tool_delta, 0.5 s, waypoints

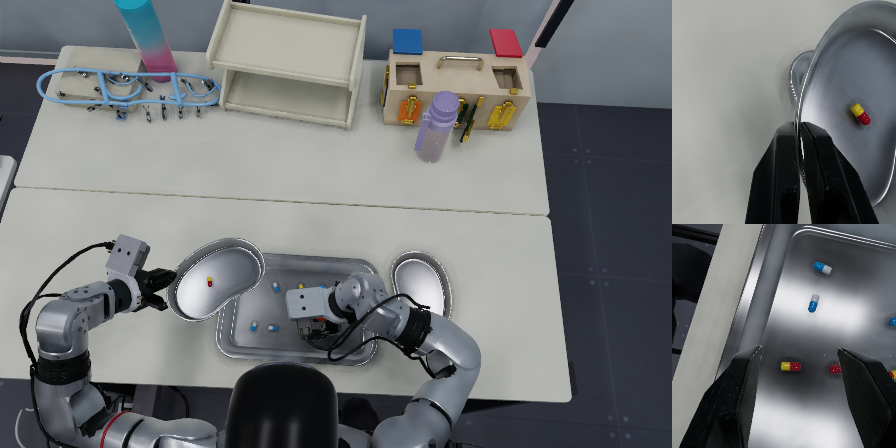R -46 906 205, -63 77 -14, -17 3 98, 45. L -269 832 270, 46 71 54, 88 -29 -37, 4. Camera 982, 1 91 40, 100 -2 0

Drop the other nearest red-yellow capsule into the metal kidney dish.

R474497521496495502501 L500500500500500500496
